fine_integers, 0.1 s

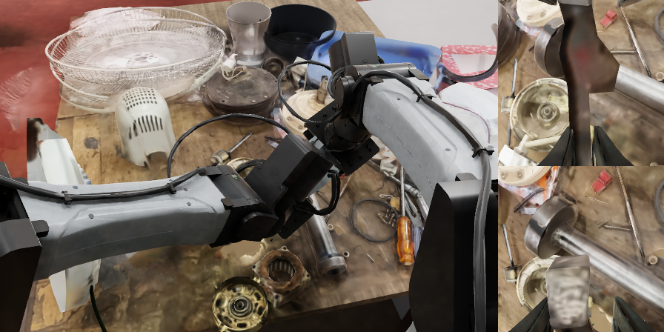R 380 -205 175, 45 6 -89, -71 -58 -40, 41. L 325 -130 149, 71 -26 -66, -63 -65 -42, 14. Camera -99 -53 681, 67 -3 -74, -4 -100 0
38020,-20519,17466,-25240,12703,-5636,4053,32511,-13004,14882,-24682,12580,-12540,1426

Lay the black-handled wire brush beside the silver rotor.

36214,-22755,19039,-25603,12159,-5444,4166,34702,-11857,15431,-25020,12517,-12439,0
